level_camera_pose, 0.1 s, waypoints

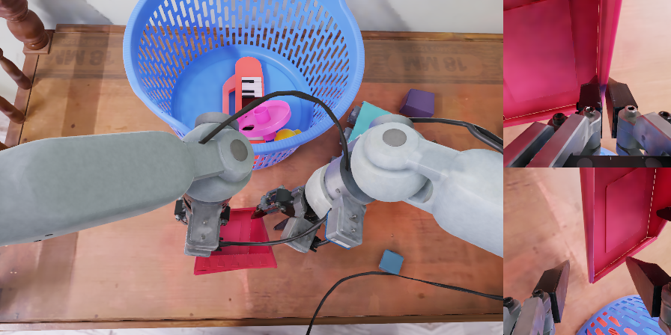R 61 683 151, -46 89 -6, -85 -42 30, 52. L -67 716 146, -13 99 -7, -99 -13 6, 5. Camera 865, 5 93 36, 100 -5 0
R515671288454589494415458530052 L483679286487599493401487506005

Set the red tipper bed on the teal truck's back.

R512678286454589493414458530050 L483679286486599494401486506000
